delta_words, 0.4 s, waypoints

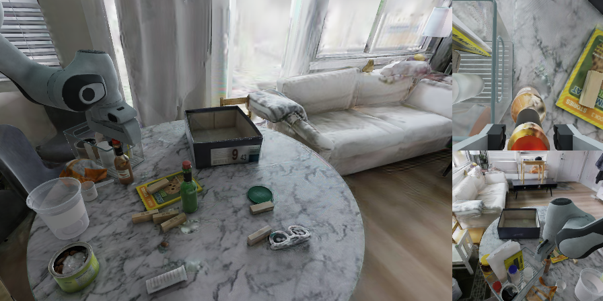R -336 416 633, 0 100 0, 88 0 -48, 40. Camera 568, 2 56 83, 100 -3 0

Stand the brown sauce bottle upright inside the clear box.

R right 0 tipaway 0 close 20
